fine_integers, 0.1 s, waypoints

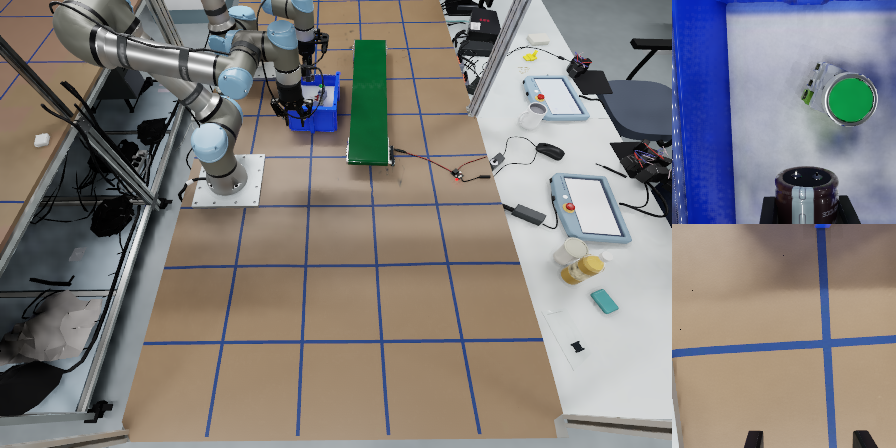R 274 -269 206, -1 0 -100, 100 -7 -1, 49. L 298 109 114, 0 0 -100, -6 -100 0, 30. Camera 429 -1117 995, -1 49 -87, 100 0 -2
27382,-26906,20624,-22915,-21394,13,4929,29780,10900,11383,31398,-1009,-30,3028

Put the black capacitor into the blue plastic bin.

27348,-26992,20624,-22908,-21403,-38,4990,29580,11100,5583,31411,-946,-65,0
